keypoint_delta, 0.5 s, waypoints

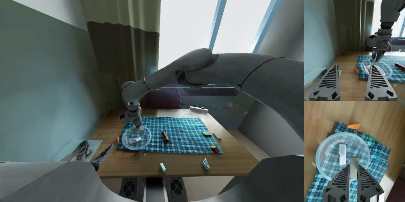R -107 506 502, 0 96 27, -35 -25 90, 27. L -274 421 294, -2 24 97, 100 0 3, 118. Base. Camera 586, 0 45 89, 100 -1 0

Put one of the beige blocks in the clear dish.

R481541497497500503499502495 B500500500
